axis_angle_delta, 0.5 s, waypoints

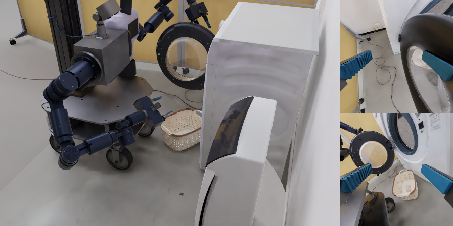R 382 -76 452, 34 93 -15, 76 -37 -53, 92. L 419 565 657, 56 -18 -81, -30 -95 0, 92. Camera 917 -1474 1426, -28 78 -56, 94 34 0

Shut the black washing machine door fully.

right position: 0.0 0.0 0.0; rotation: -0.35 0.32 0.88 0.1; gripper: 9.1
left position: -1.7 -2.2 0.0; rotation: -0.06 -0.62 0.78 1.5
